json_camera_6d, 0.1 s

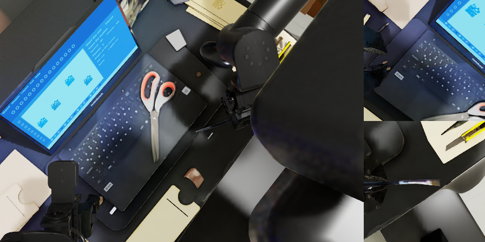R 134 -7 959, -1 21 98, 34 92 -20, 9. L -226 180 847, -9 -9 99, 100 0 9, 16. Camera 1007, 0 -20 -98
{"right": {"position": [0.134, -0.007, 0.959], "rotation": [0.940, -0.333, 0.077, 0.342, 0.919, -0.196], "gripper": 0.009}, "left": {"position": [-0.226, 0.180, 0.847], "rotation": [0.006, -0.996, -0.092, 0.996, -0.003, 0.088], "gripper": 0.016}}

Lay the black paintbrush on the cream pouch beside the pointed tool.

{"right": {"position": [0.146, -0.031, 0.963], "rotation": [0.997, -0.077, 0.018, 0.079, 0.976, -0.203], "gripper": 0.000}, "left": {"position": [-0.226, 0.180, 0.847], "rotation": [0.004, -0.996, -0.092, 0.996, -0.004, 0.088], "gripper": 0.016}}
